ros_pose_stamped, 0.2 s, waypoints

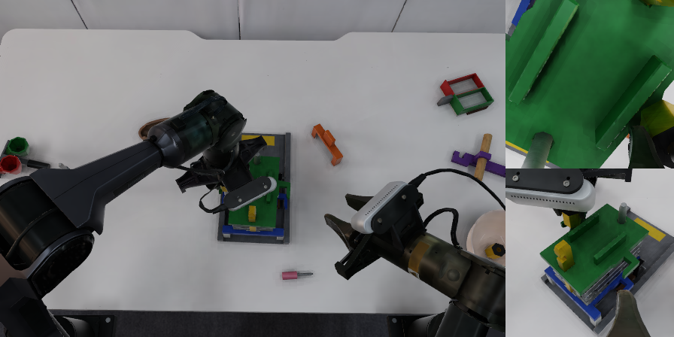R 176 -139 257, 59 56 -58, 66 -75 -6, 40. L 273 49 147, 0 0 -100, -49 87 0, 30. Camera -1 1 858, 38 0 -92, -1 -100 0
right_pose: {position: {x: 0.1762, y: -0.1391, z: 0.2571}, orientation: {x: -0.836, y: -0.303, z: -0.418, w: 0.186}}
right_gripper: {position: 0.0404}
left_pose: {position: {x: 0.2735, y: 0.0486, z: 0.1473}, orientation: {x: -0.254, y: 0.967, z: -0.001, w: 0.000}}
left_gripper: {position: 0.0296}

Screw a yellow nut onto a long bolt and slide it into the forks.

right_pose: {position: {x: 0.1762, y: -0.1390, z: 0.2571}, orientation: {x: -0.836, y: -0.303, z: -0.418, w: 0.186}}
right_gripper: {position: 0.0402}
left_pose: {position: {x: 0.2721, y: 0.0485, z: 0.1474}, orientation: {x: -0.254, y: 0.967, z: 0.000, w: -0.005}}
left_gripper: {position: 0.0353}
